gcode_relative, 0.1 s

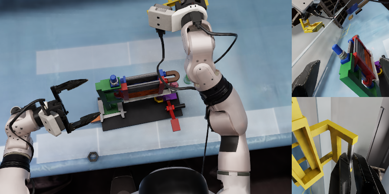R 492 -90 410, 97 0 -24, 24 6 97, 7. L 288 155 281, 31 -95 -6, -79 -22 -58, 83. Camera 86 37 952, 28 -3 -96, -10 -100 0

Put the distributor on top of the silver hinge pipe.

T1 G91 G1 X-7.8 Y7.4 Z17.3 A0.8 B-1.3 C-0.2 S0.0
T2 G91 G1 X0.0 Y0.0 Z0.0 A0.0 B0.0 C0.0 S83.5
